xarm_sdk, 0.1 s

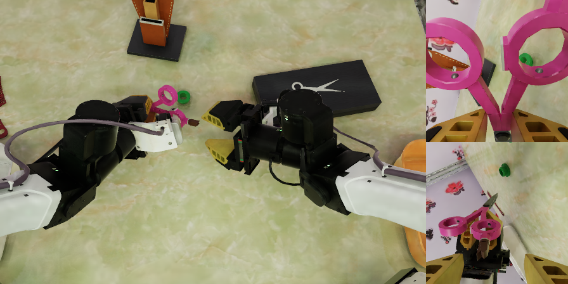R 295 -18 125, 41 83 -37, -51 -14 -85, 49. L 348 94 106, 81 -39 -44, -55 -23 -80, 18. Camera 2 3 707, 42 -4 -91, -2 -100 4
right.set_servo_cartesian([295.1, -18.3, 125.1, -113.7, 21.5, -35.1])
right.set_gripper_position(448)
left.set_servo_cartesian([347.7, 94.2, 105.8, -118.6, -23.7, -103.5])
left.set_gripper_position(167)

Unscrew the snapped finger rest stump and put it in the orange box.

right.set_servo_cartesian([296.0, -16.6, 137.9, -112.6, 21.0, -34.4])
right.set_gripper_position(457)
left.set_gripper_position(0)
